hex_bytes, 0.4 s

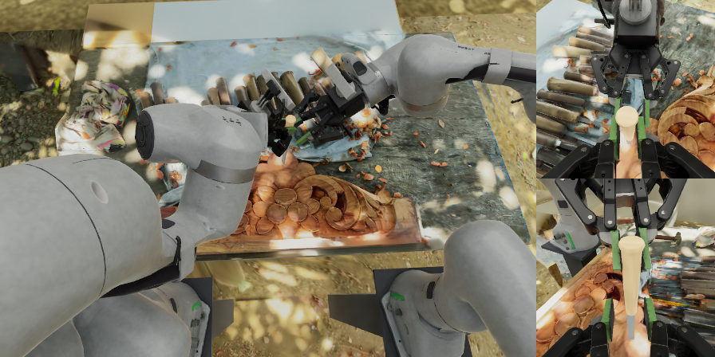R 67 674 360, -83 32 -45, -48 -1 88, 37. L 41 622 348, 62 66 42, 56 0 -83, 21. Camera 862, 0 94 34, 100 0 0

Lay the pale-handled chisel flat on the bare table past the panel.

7F17FE8A8800800800945801802802800800801FFF
